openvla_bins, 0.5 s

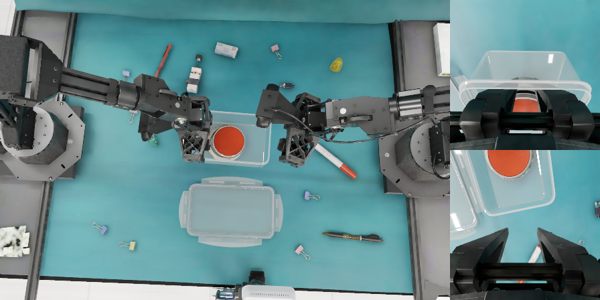R 135 -31 892, -30 15 94, 29 -93 24, 41. L -51 -29 977, 17 25 95, 8 -97 24, 21. Camera 969, 0 -24 -97

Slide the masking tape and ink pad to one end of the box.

175 136 129 125 145 161 161 135 131 130 128 130 128 83
